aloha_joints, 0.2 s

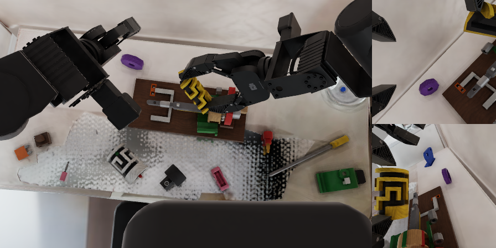R joints -117 -20 156 -106 162 24 14, 349 36 152, -6 76 -64, -46 -59 -66, 80. L joints 80 111 50 -140 -38 36 -45, 435 193 176, 58 -14 -80, -49 72 -49, 71. Camera 135 36 855, 21 2 -98, 9 -100 0
[1.402, 1.937, 0.877, -2.439, -0.656, 0.636, -0.786, 0.66, -2.036, -0.354, 2.725, -1.846, 2.820, 0.413, 0.243, 0.74]

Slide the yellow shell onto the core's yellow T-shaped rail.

[1.474, 1.884, 0.780, -2.486, -0.870, 0.688, -0.662, 0.65, -2.034, -0.354, 2.726, -1.847, 2.820, 0.414, 0.242, 0.35]
